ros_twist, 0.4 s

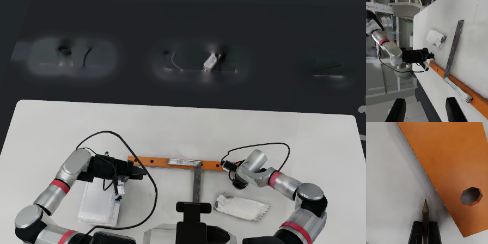R 347 -244 13, 0 0 -100, 85 -53 0, 6. L 301 194 241, -6 -93 -37, -8 37 -93, 49. Camera 27 6 1352, 42 3 -91, 4 -100 -1

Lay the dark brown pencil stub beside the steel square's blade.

right_twist: {linear: {x: -0.004, y: 0.006, z: 0.034}, angular: {x: 0.00, y: 0.00, z: 0.10}}
right_gripper: {position: 0.000}
left_twist: {linear: {x: 0.000, y: 0.000, z: 0.000}, angular: {x: 0.00, y: 0.00, z: 0.00}}
left_gripper: {position: 0.050}
